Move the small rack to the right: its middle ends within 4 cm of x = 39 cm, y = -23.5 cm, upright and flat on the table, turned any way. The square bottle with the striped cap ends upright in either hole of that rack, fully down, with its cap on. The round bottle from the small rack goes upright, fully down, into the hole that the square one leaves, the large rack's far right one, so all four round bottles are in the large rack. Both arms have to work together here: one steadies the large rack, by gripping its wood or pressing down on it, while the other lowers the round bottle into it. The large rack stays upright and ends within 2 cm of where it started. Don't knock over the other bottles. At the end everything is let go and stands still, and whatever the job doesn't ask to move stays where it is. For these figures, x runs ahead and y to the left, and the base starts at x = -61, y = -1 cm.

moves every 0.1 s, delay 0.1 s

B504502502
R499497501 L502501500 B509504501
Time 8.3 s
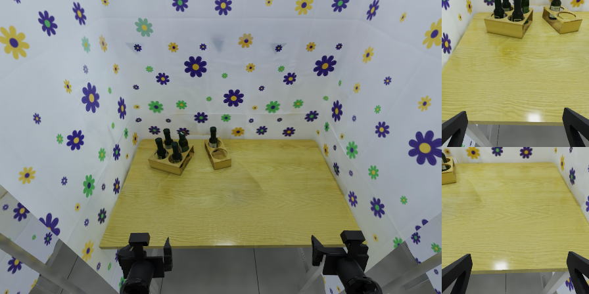C542 R579656324502537593600499498089e571643166 L449659323497539592600501503089e460643165 E500542

R500497501 L502500500 B513506500
R500497500 B517508500
B518509500
L502501500 B518509500
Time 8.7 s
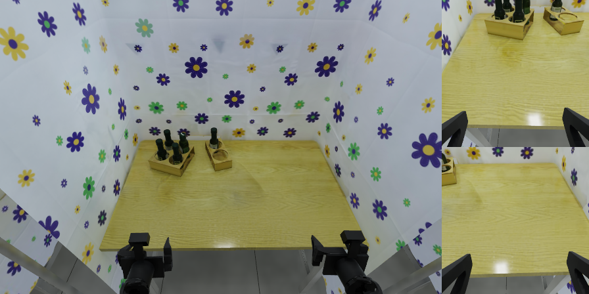C541 R578649329502537593600499498089e571636170 L448652327497539592600501503089e460636169 E500542

B518509500
B518509500
B518509500
B518509500
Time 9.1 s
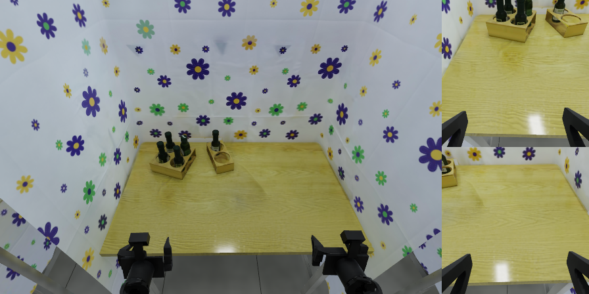C542 R579656330502537593600499498089e572643172 L449659329497539592600501503089e460643171 E500542

B518509500
B518509500
B518509500
B518509500
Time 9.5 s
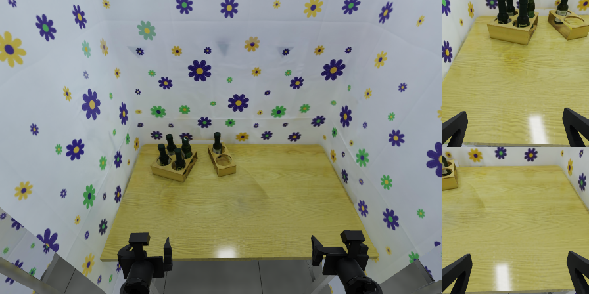C542 R577660326502537593600499498089e570647167 L447663324497539592600501503089e459647166 E500542

B518509500
B518509500
B518509500
B519509500
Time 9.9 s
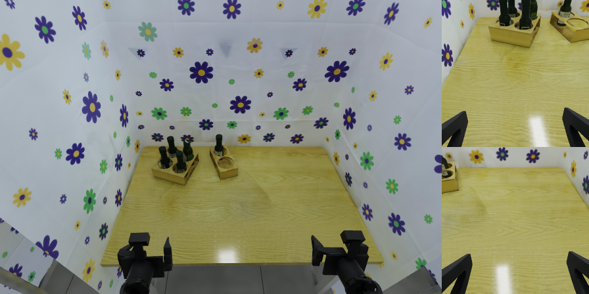C542 R579658330502537593600499498089e572646171 L449662329497539592600501503089e461646170 E500542

B519510500
B519510500
B518510500
B518509500
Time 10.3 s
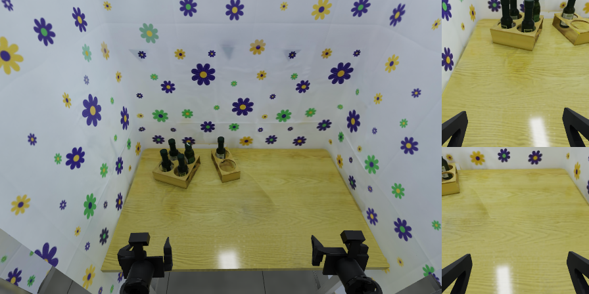C542 R576659326503537593600499498089e568647167 L446663326497539592600501503089e457647167 E500542

B518509500
B518509500
B518509500
B518509500
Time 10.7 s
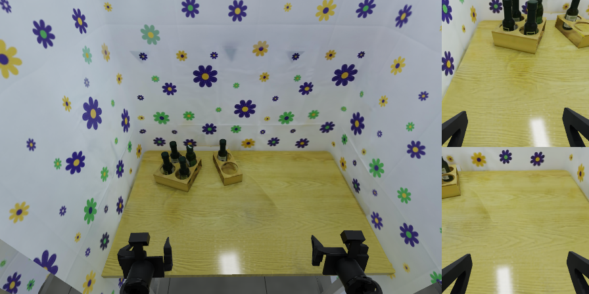C542 R577657327501537593600499499089e571645168 L447661324496539592600501504089e460645166 E500542

B518509500
B518509500
B518509500
B518509500
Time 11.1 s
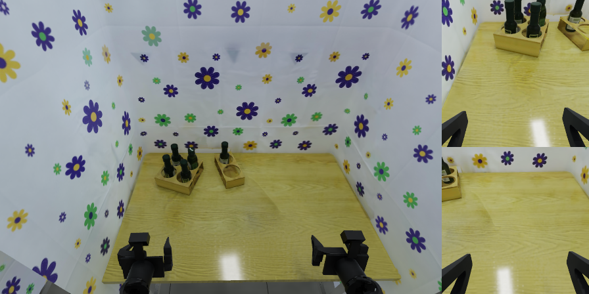C542 R579656323505537593600499495089e567644164 L448659326500539592600501500089e455644167 E500542

B518509500
B518509500
B518509500
B518509500
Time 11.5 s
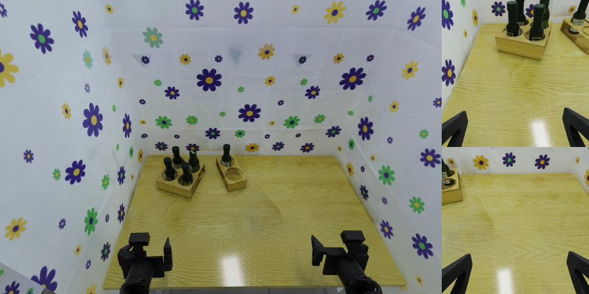C542 R579656325503537593600499498089e571644166 L449659325497539592600501502089e460644166 E500542

B518509500
B518509500
B518509500
B518509500
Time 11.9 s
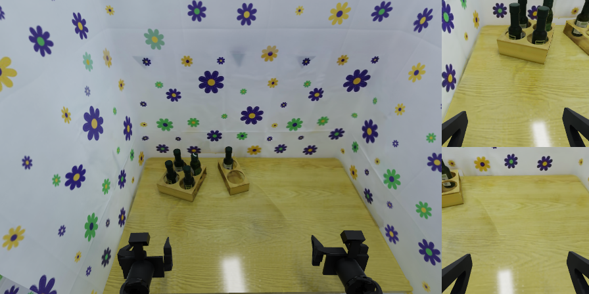C542 R579658326502537593600499498089e572646167 L449661324497539592600501503089e461646166 E500542

B518509500
B518510500
B518510500
B519510500
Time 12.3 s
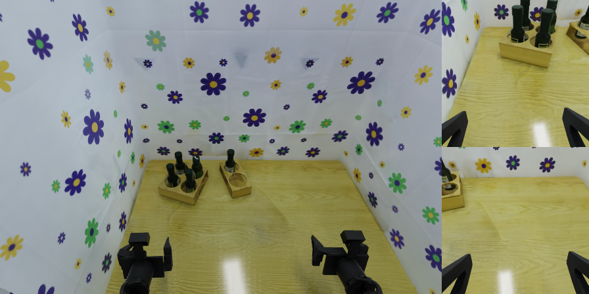C543 R579657326503537593600499498089e571645167 L448661325497539592600501502089e459645167 E500542

B519509500
B519509500
B518509500
B518509500
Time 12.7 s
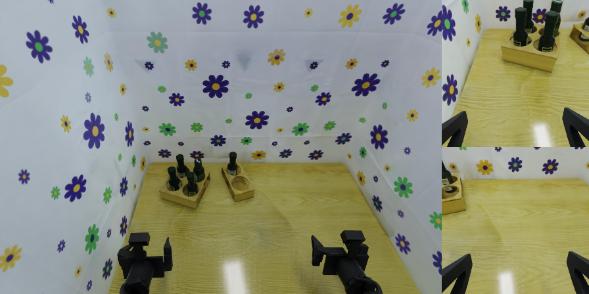C542 R579657326503537593600499498089e572645167 L449660325497539592600501502089e460645166 E500542

B518509500
B518509500
B518509500
B518509500
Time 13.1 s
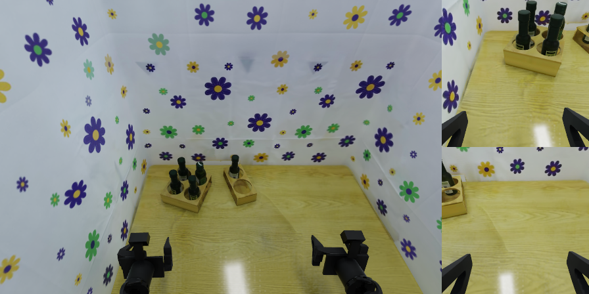C542 R578653328503537593600499497089e569641169 L448656329498539592600501502089e458641170 E500542

B514507500
B509505500
B505503500
hold
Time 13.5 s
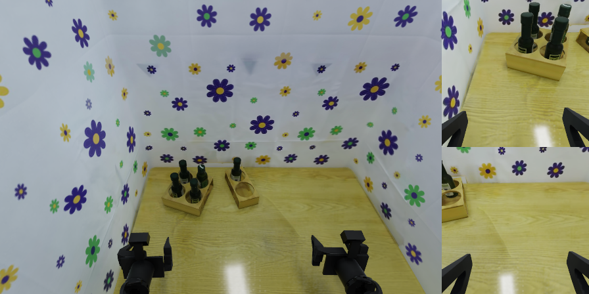C542 R579658323502537593600499498089e572645164 L449661322497539592600501503089e461645164 E500542

hold
hold
R493504509498493498467
R486508517497485496467
